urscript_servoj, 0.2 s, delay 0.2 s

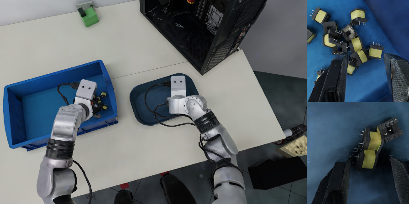R joints -58 -30 22 33 94 58 -68, 378 -177 20, 38 -22 -90, -26 -96 13, 34. L joints -75 37 -36 33 -42 70 -18, 421 117 76, 48 -27 -84, -49 -87 0, 33. Camera 118 -9 761, 35 -9 -93, -25 -97 0
servoj([-1.0177, -0.5202, 0.3871, 0.5837, 1.6433, 1.0192, -1.1813]) # right
rq_move(149) # right
servoj([-1.3004, 0.6448, -0.6366, 0.5696, -0.7279, 1.2211, -0.3175]) # left
rq_move(153) # left

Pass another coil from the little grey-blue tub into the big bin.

servoj([-1.0269, -0.5120, 0.3900, 0.6018, 1.6089, 1.0157, -1.1459]) # right
rq_move(147) # right
rq_move(151) # left
